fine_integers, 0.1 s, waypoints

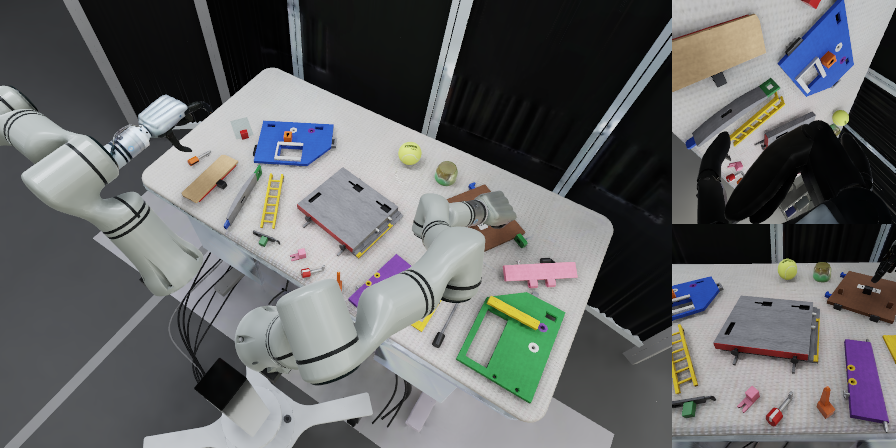R 590 -272 65, 30 53 -79, 87 -50 -1, 34, tips -17 95 113, -33 123 135, -29 87 77, -41 86 60, -60 81 54. L 332 407 187, 46 -53 -71, 83 -3 56, 102, tips 24 68 134, 41 158 139, 36 84 80, 48 85 63, 64 81 53. Camera -136 -338 976, 46 31 -83, 57 -82 0
59043,-27191,6517,-23406,-13449,-7844,3400,-1713,9451,11302,-3260,12339,13466,-2857,8684,7730,-4091,8618,6003,-5982,8075,5427,33199,40704,18737,18341,14905,261,10199,2433,6801,13377,4062,15786,13938,3556,8448,8048,4849,8523,6323,6405,8082,5305

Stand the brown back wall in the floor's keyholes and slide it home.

59219,-26739,6121,-23356,-13356,-7846,3230,-1717,9444,11312,-3261,12349,13469,-2856,8684,7729,-4091,8618,6003,-5982,8075,5427,33199,40704,18737,18341,14905,261,10200,2433,6801,13377,4061,15787,13937,3556,8448,8048,4849,8523,6323,6405,8082,5305
